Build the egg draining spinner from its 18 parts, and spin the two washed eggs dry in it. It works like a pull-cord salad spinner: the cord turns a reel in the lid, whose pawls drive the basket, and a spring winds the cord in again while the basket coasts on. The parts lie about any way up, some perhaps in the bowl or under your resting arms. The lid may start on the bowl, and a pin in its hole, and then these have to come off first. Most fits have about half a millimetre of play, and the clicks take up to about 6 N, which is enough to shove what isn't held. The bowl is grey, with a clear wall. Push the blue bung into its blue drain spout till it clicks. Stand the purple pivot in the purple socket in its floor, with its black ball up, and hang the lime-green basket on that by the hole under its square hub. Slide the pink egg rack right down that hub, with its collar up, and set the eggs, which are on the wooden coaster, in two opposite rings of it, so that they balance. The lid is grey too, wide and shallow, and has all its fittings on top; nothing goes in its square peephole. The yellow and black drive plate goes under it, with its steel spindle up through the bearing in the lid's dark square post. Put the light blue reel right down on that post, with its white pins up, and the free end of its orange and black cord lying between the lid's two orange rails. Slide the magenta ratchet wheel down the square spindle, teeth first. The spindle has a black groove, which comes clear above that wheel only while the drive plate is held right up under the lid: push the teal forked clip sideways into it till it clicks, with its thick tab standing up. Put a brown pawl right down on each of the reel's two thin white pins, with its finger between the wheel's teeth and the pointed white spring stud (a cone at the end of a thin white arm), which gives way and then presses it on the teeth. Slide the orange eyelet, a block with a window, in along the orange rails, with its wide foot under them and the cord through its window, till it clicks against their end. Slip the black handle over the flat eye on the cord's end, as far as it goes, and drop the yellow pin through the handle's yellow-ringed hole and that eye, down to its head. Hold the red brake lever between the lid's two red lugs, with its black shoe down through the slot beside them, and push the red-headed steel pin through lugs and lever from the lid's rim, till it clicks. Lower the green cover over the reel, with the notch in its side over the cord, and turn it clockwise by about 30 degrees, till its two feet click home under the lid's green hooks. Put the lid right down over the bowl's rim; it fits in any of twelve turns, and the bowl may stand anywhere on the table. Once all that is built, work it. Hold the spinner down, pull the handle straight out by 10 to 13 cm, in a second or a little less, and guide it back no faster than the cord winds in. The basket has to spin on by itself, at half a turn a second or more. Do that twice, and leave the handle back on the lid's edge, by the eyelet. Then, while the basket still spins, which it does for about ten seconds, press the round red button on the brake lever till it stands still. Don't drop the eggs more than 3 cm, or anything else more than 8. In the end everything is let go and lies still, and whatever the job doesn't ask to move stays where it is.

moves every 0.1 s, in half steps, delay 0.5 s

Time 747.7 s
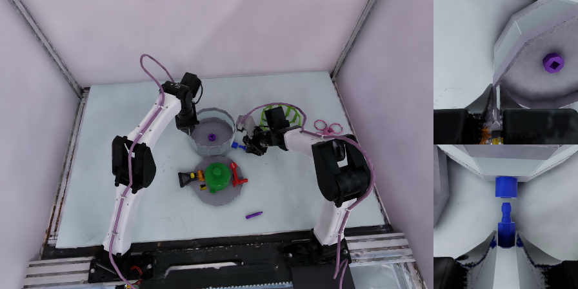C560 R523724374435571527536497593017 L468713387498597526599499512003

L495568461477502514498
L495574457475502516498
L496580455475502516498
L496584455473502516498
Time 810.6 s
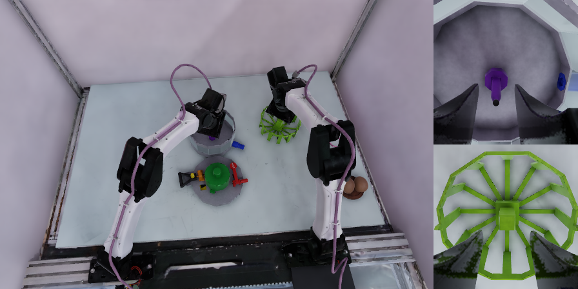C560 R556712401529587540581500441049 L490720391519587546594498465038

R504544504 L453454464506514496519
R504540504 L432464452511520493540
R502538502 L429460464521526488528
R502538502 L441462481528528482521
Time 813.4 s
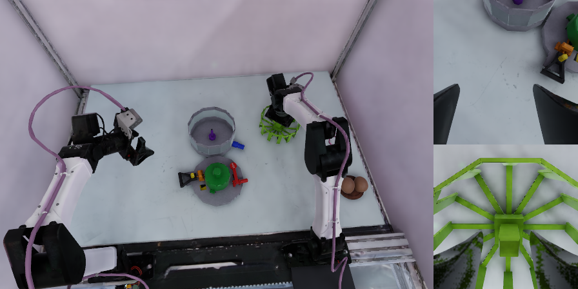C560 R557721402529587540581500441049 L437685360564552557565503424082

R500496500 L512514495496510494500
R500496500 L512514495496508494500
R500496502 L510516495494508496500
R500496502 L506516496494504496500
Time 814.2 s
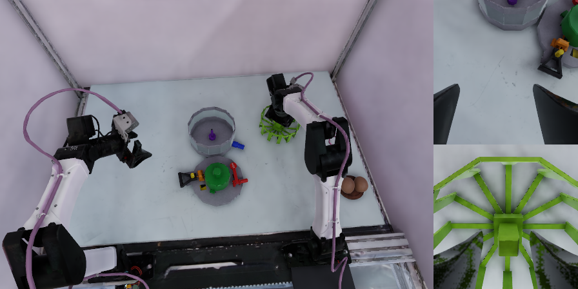C560 R557721402529587539581499441049 L437684358568550554561503421082

R500496502
R500496502
R500496502
R500496502
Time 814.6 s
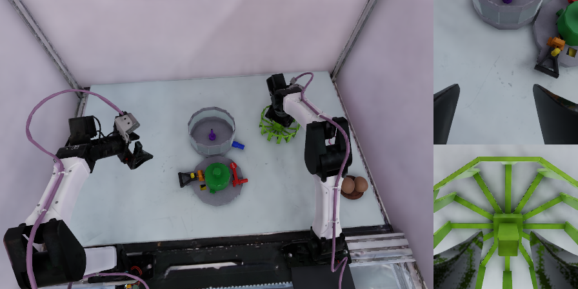C560 R557721402529587539581499441049 L438686357569550552560501420082

R500496502
R500496502
hold
R500496500502500500460
R500496500502500500460
R500498500502500500470
R500498500502500500490
R500498500502500500489
R500498500502500500489
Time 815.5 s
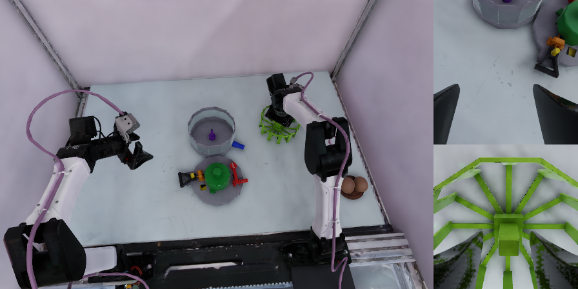C560 R557721402529587540581500441044 L438686357569550552560500420082

R500488500
R500478500
R492458497500498500490
R486438495500494500490
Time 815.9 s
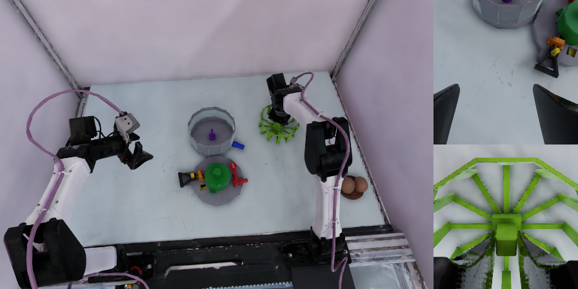C560 R557721402529587539581500441020 L438686357569550552560500420082

R474404494500488500490
R466374495500484500490
R451364490500480500490
R433372481498476500490
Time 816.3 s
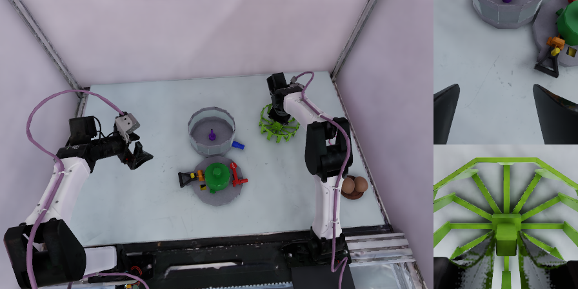C560 R557720402529587540581500441020 L438686357569550552560500420082

R421414465492464497490
R417450459488456495490
R415480461486448495490
R412488469490446495490
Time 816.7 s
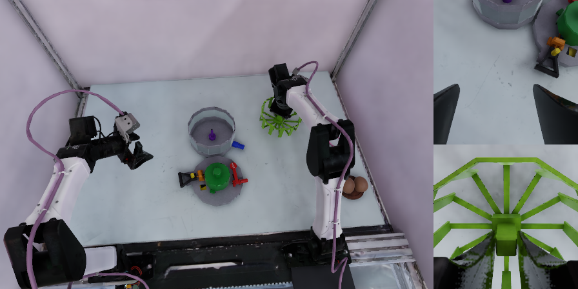C560 R556707404528586542582501443020 L438686357569550552560500420082

R402488476496444498490
R393488479498442500490
R389486483500440500490
R387484487504440502490
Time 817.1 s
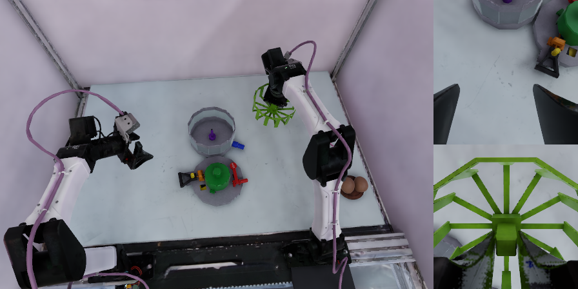C560 R546692402521586547590502456020 L438686357569550552560501420082

R386486491504440502490
R386494491504442502490
R382498492504442502490
R382510492500440502490
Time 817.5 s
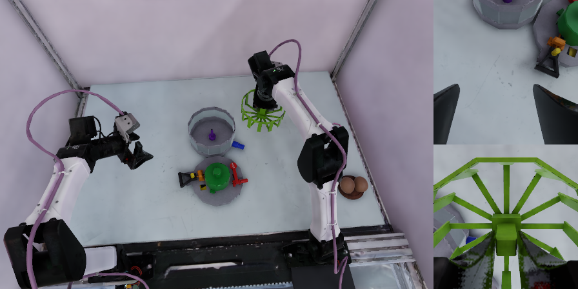C560 R534692397511588547598498480020 L438686357569550552560500420082

R380524490498440500490
R385538489494440498490
R415546485490456495490
R423548484490460495490
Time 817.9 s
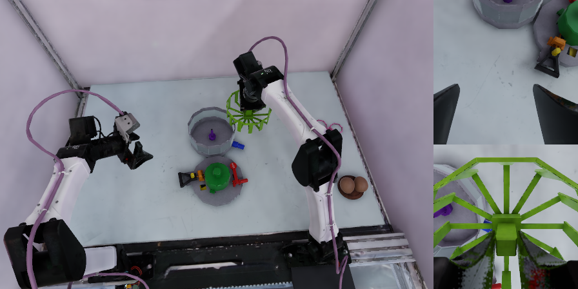C560 R521688394498587550600499507020 L437686357569550552560501420082

R431544482490464495490
R433542485492464495490
R437542487492468497490
R443548483492472495490
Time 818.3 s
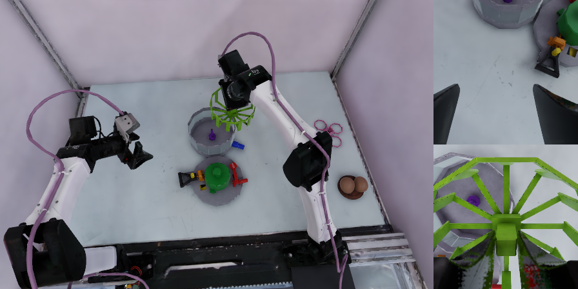C560 R506685394483585550595500532020 L437686357569550552560501420082

R451550486492476495490
R455550488492480495490
R455548490492482497490
R457548490492482497490
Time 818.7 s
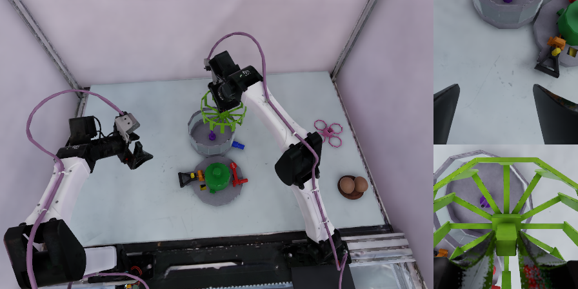C560 R499686392476585547589499546020 L437686357569550552560501420082

R457548488492482497490
R457548486492482497490
R461546489492486499490
R467544489492488499490
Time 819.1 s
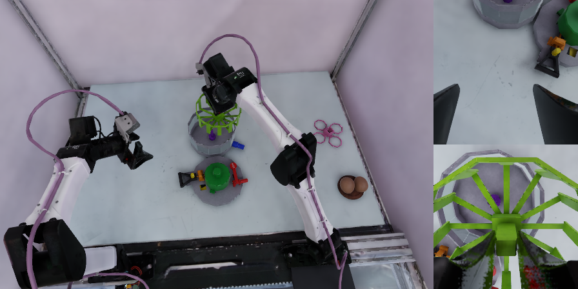C560 R495687391473585545584498554020 L437686357569550552560501420082

R473542492492492499490
R474540494494492498490
R474540494494494498490
R474540494494494498490
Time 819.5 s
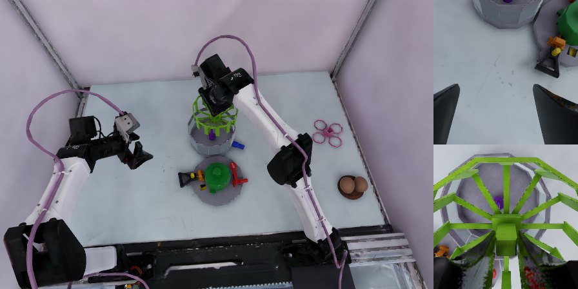C560 R492688391471586543582498558020 L437686357569550552560501420082

R476538494494494498490
R484526495496496500490
R492508499
R500492502
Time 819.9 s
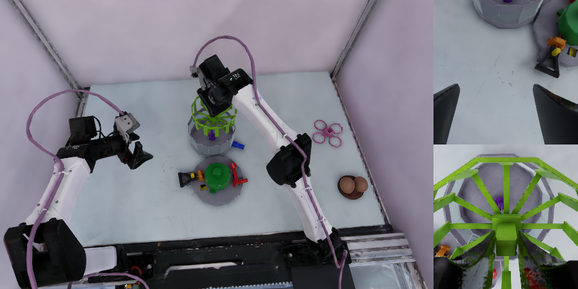C560 R491689391470586542580499559020 L437686357569550552560501420082

R502490504
R502490504
R504490504
R504492504
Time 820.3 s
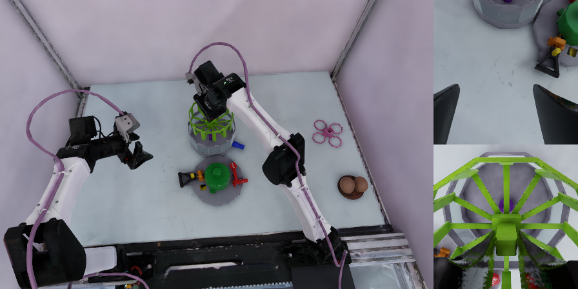C560 R488695389471588538579499562020 L437686357569550552560501420082

R504490502
R504488502
R504486502
R504486502
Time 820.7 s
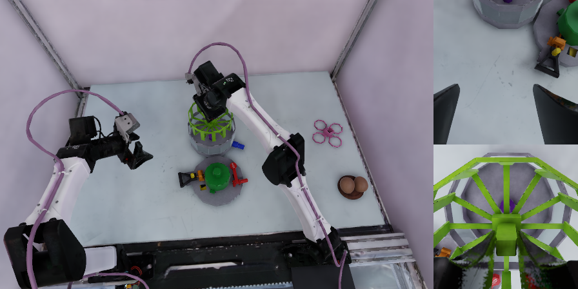C560 R488695389470588538579499562020 L437686357569550552560501420082

R504484500
R502484500
R500486500
R500494500
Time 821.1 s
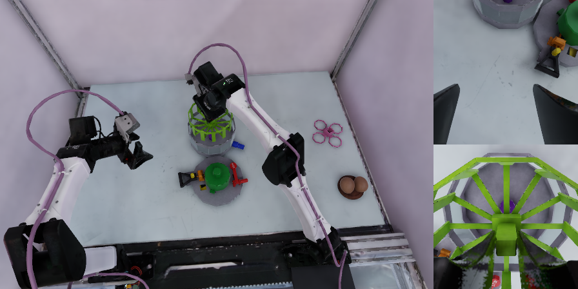C560 R488696390471588538579499562020 L437686357569550552560501420082

hold
hold
hold
R500506500
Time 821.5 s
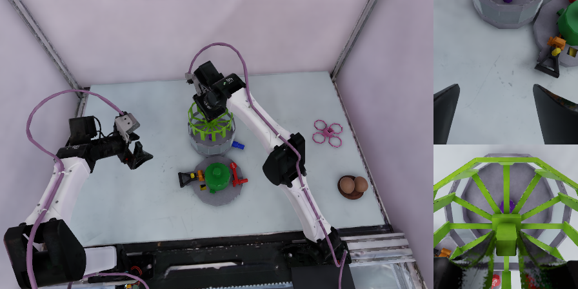C560 R488694390470587539579499562020 L437686357569550552560501420082

R500512500
R500516500
R500522500
R498520504
R496516504
R496514506
R496516506
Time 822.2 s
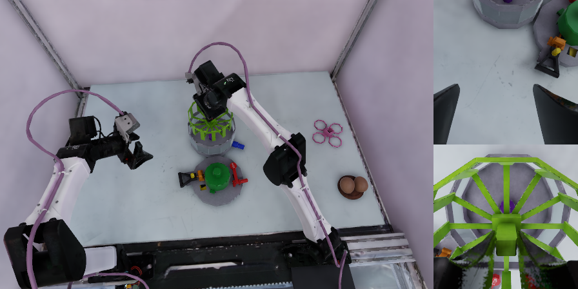C560 R488694389470587539579499562020 L437686357569550552560501420082

R498516504
R498518504
R498518504
R498516504
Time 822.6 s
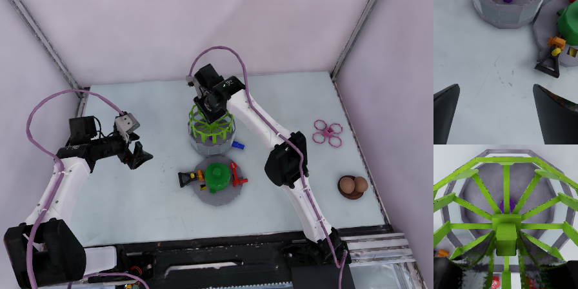C560 R488698389471588538579499562020 L437686357569550552560501420082

R496516504
R496516504
R496516504
R498518504
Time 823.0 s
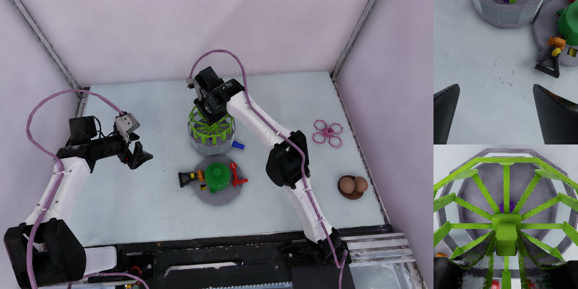C560 R488700389471588538579499562020 L437686357569550552560501420082

R500518502
R500516502
R498516502
R496516504
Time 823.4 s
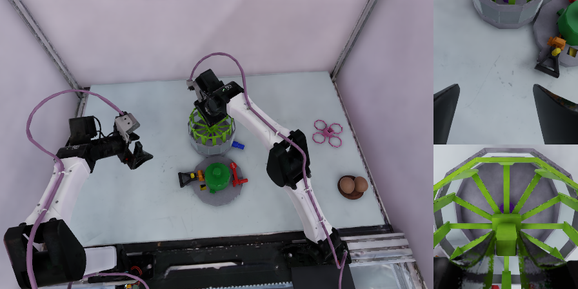C560 R488703389470587538579499562020 L437686357569550552560501420082

R498516504
R498518502
R500520502
R498520500
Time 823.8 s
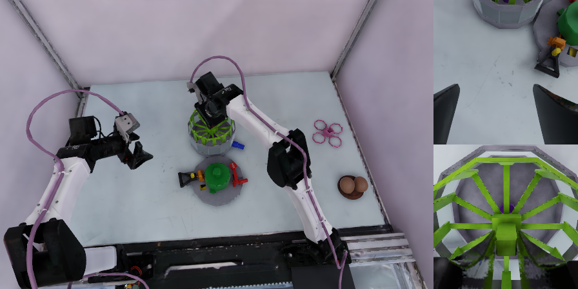C560 R488705389471588538579499562020 L437686357569550552560501420082

R500520502
R498518502
R500518502
R498518502
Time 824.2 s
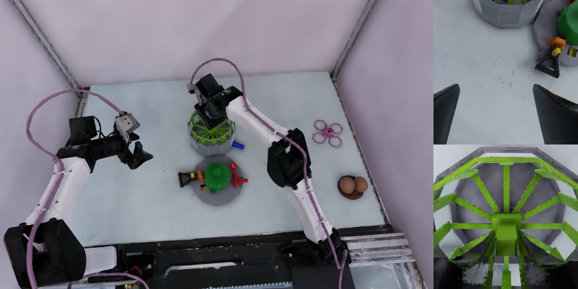C560 R488708390470587539579499562020 L437686357569550552560501420082

R498518502
R498518502
R498520502
R500522500
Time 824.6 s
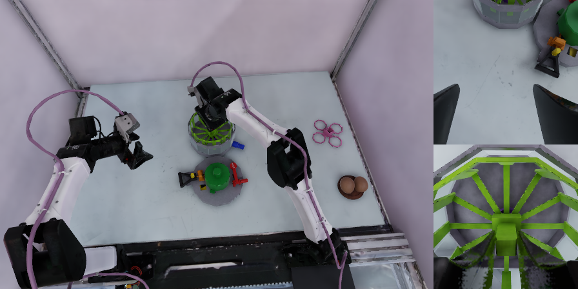C560 R488710389470587538579499562020 L437686357569550552560501420082

R500518500
R500518502
R500518502
R500520500
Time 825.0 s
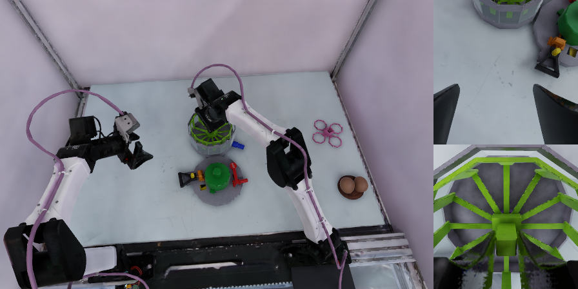C560 R488713390470587539579499562020 L437686357569550552560501420082

R498524500
R498518500
R498512502
R500510502
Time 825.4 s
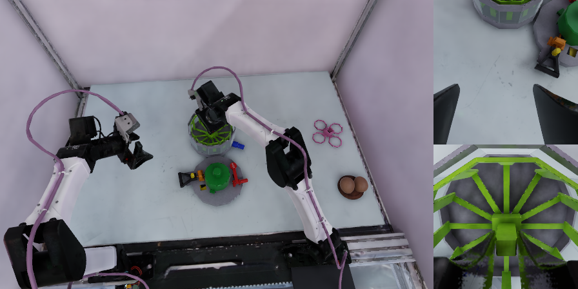C560 R488715390470587539579499562020 L437686357569550552560501420082

R500510502
R500510500
R498510500
R500510500
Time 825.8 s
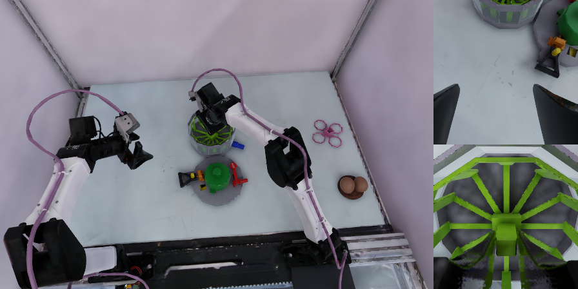C560 R488716390470587539579499562020 L437686357569550552560501420083

R500510502
R500508502
R498508502
R498508500
R498508500
R500508502
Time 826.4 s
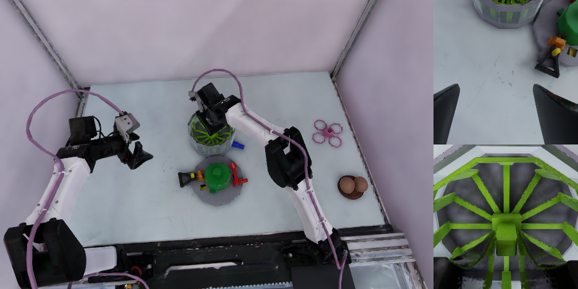C560 R488716390470587539579499562020 L437686357569550552560501420082

R500500500
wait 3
R500500500500500500530
R500500500500500500530
R500500500500500500526
R504504494
R507506493
R507506493
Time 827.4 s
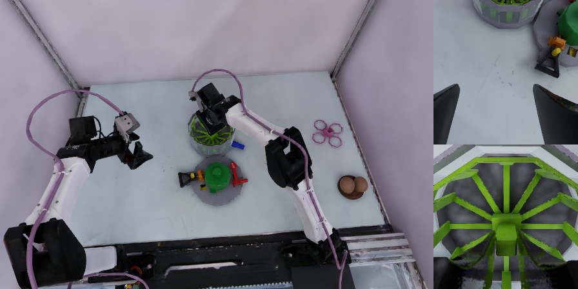C560 R488716390470587539579499562021 L437686357569550552560501420083

R507506493
R505506492
R505504492
R505506492
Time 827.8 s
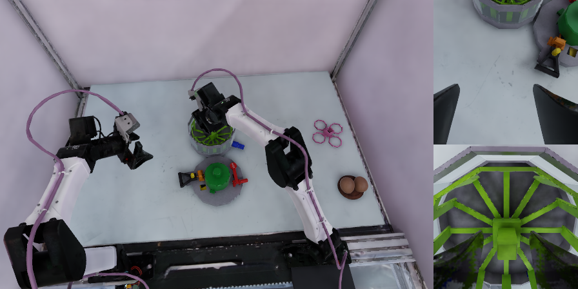C560 R487716391469586541579499562048 L437686357569550552560501420083

R505504492
R504504496
R502502498
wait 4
R500490500
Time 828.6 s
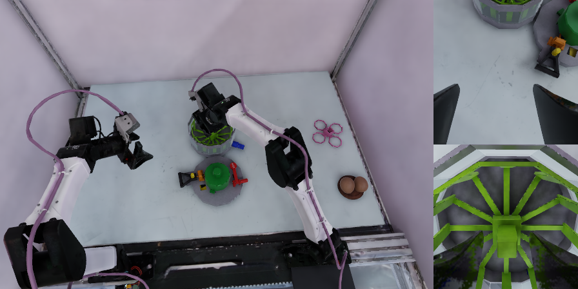C560 R488716390469586540579499562048 L437686357569550552560501420083

R500478500
R500458500
R498436502
R497414510
R501408512
R530420506502502502500
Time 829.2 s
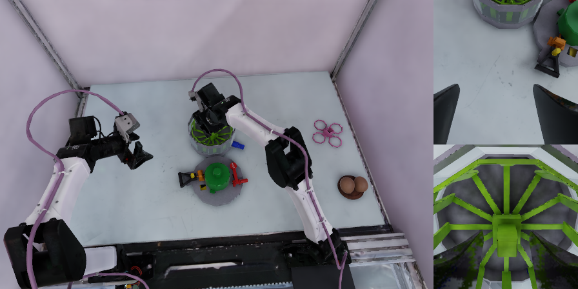C560 R488716390470587539579499562048 L437686357569550552560501420083

R554436500
R583454497498504498500
R598450500
R598446502
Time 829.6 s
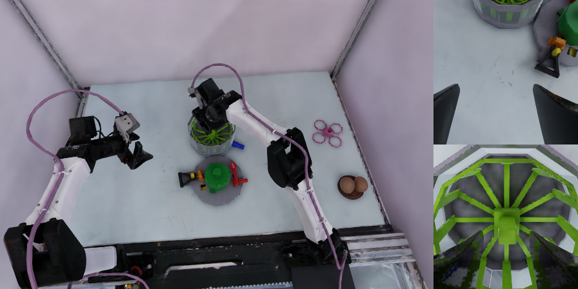C560 R488710390470587539579499562048 L437686357569550552560501420083

R564450505508498503500
R558460505508498503500
R562468505508498503500
R576476502506498502500
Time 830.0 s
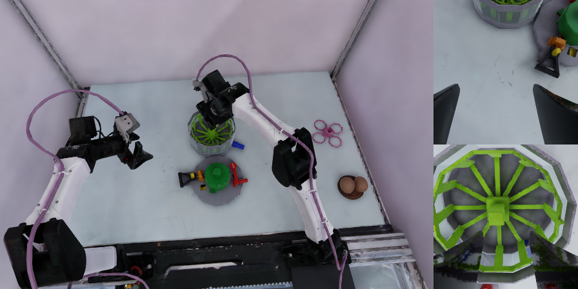C560 R495704390471588538580500560048 L437686357569550552560501420083

R555470509508496505500
R561464521511498507500
R563466521514496505500
R575476512512496505500
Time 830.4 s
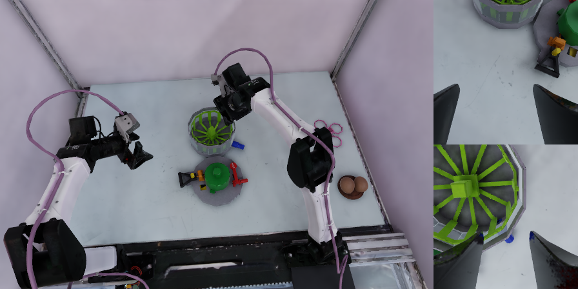C560 R509699390473588539582500557048 L437686357569550552560501420083

R553476510510496505500
R559472517512496505506
R561472519514496505506
R575478514512496503505
